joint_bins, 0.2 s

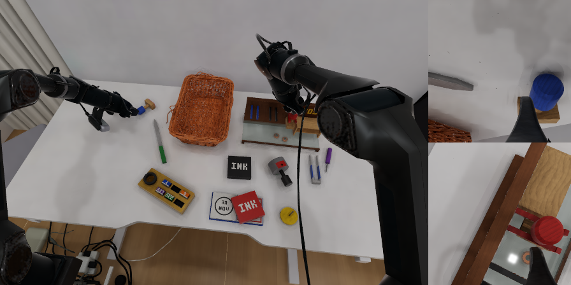R joints 23 139 -114 -34 68 98, 500 -219 168, 24 -44 -87, -89 -46 0, 36. L joints 13 146 -96 -56 30 -86, 540 329 45, 44 -35 -83, 62 79 0, 49. Camera -1 -35 681, 55 6 -83, 10 -99 0

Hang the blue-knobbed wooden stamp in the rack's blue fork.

128 128 128 128 128 128 94 128 128 129 125 128 131 123
